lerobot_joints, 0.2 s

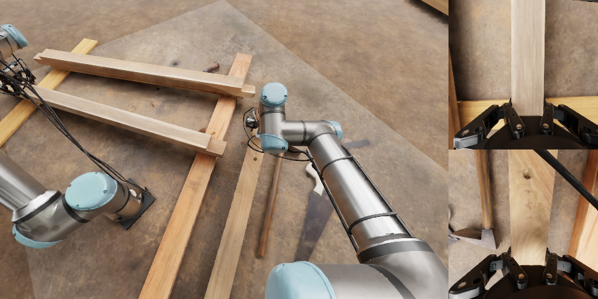R joints 127 -44 67 -125 -94 16, 584 161 76, 21 7 -97, -36 93 -1, 71. L joints 166 -48 68 -110 -90 -34, 64 1185 79, 0 -1 -100, -94 -33 0, 64. Camera 153 30 761, 34 27 -90, 62 -79 0
{"right_j1.pos": 127.4, "right_j2.pos": -44.1, "right_j3.pos": 66.8, "right_j4.pos": -125.0, "right_j5.pos": -94.2, "right_j6.pos": 15.7, "right_grip.pos": 81, "left_j1.pos": 165.6, "left_j2.pos": -47.6, "left_j3.pos": 68.1, "left_j4.pos": -110.3, "left_j5.pos": -90.1, "left_j6.pos": -34.2, "left_grip.pos": 73}

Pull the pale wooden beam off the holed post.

{"right_j1.pos": 127.4, "right_j2.pos": -44.0, "right_j3.pos": 67.0, "right_j4.pos": -125.2, "right_j5.pos": -94.0, "right_j6.pos": 15.9, "right_grip.pos": 36, "left_j1.pos": 165.7, "left_j2.pos": -47.3, "left_j3.pos": 67.8, "left_j4.pos": -110.6, "left_j5.pos": -90.1, "left_j6.pos": -34.1, "left_grip.pos": 27}
